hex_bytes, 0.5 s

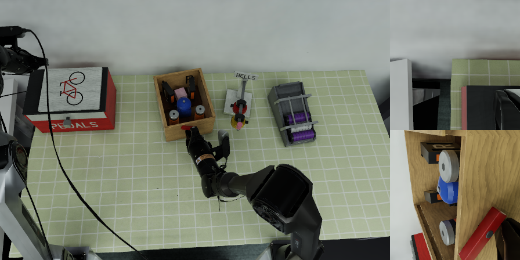R 17 840 373, -31 44 84, 15 90 -42, 0. L -452 726 535, -4 85 53, 100 0 7, 0. Camera 909, 4 91 42, 100 -4 0

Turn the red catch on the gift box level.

8047797AF800800800FFF800800800800800800FFF
